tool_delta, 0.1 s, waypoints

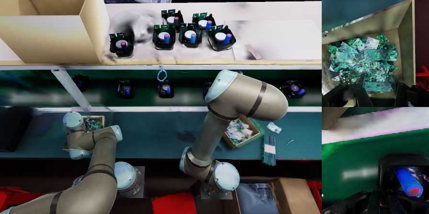R 388 1002 701, 5 94 34, -99 0 15, 4. L -473 954 360, -29 95 11, -26 3 -96, 56. Camera 1038, -2 86 50, 100 2 0

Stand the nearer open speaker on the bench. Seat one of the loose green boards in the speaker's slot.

R498500494500500500496 L496500487502500500497
